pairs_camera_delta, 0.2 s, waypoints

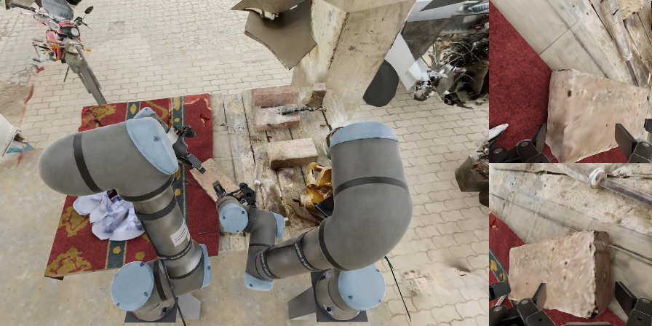R -82 132 1030, -17 -7 98, 46 87 15, 87. L -187 31 1095, 56 64 52, 57 16 -80, 88. Camera 990, 1 -54 -84

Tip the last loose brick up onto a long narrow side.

R: position x=-3 y=-3 z=+3 rotation rx=+0.0 ry=+0.1 rz=+0.0 grip=+1 | L: position x=+3 y=+4 z=-1 rotation rx=+0.0 ry=+0.0 rz=+0.0
